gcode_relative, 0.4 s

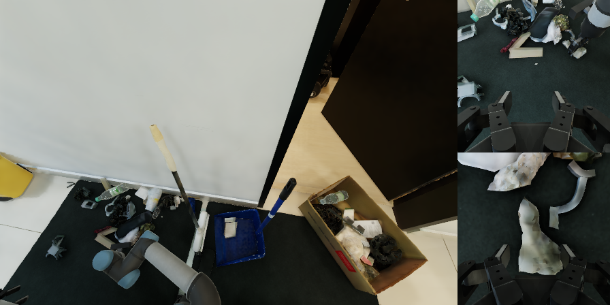R 160 624 31, 1 6 -100, 31 -95 -6, 66. L -17 890 296, 52 -19 -83, -35 -94 0, 55. Camera 214 42 1198, 54 12 -83, 18 -98 -3

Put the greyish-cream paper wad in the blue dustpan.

T1 G91 G1 X-0.5 Y-0.4 Z-1.0
